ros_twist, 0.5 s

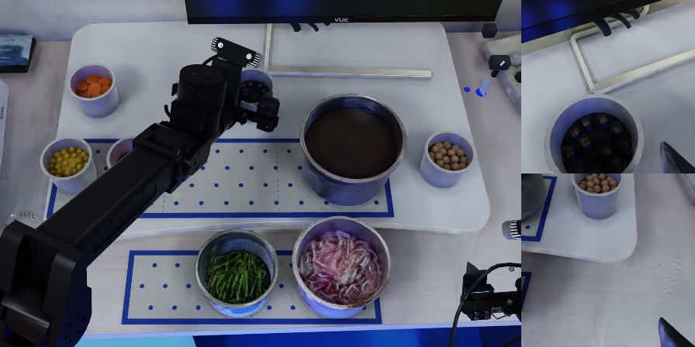R 274 -328 132, 76 5 -65, 6 -100 0, 87. L 602 8 91, 81 -38 -45, -42 -91 0, 87. Camera -2 -2 857, 50 -2 -86, -2 -100 1

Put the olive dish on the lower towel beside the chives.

right_twist: {linear: {x: 0.000, y: 0.000, z: 0.000}, angular: {x: 0.00, y: 0.00, z: 0.00}}
right_gripper: {position: 0.087}
left_twist: {linear: {x: 0.039, y: -0.019, z: -0.062}, angular: {x: 0.00, y: 0.00, z: 0.00}}
left_gripper: {position: 0.088}
